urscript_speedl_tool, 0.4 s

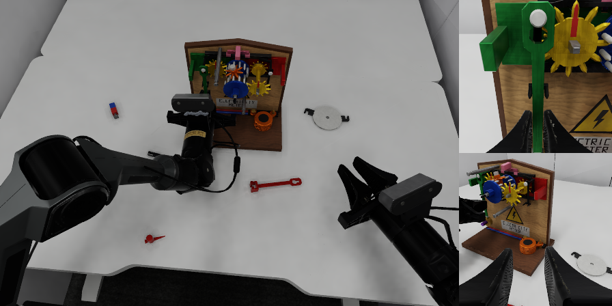R 204 484 249, -42 17 89, 90 1 43, 23. L -54 574 480, 6 17 98, 100 0 -6, 7. Camera 702, 0 87 50, 100 0 0

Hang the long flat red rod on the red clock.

speedl(in_tool([0.000, 0.000, 0.000, 0.00, 0.00, 0.00]), a=5) # right
rq_move(193) # right
speedl(in_tool([0.000, -0.003, 0.002, 0.02, 0.00, 0.00]), a=5) # left
rq_move(196) # left
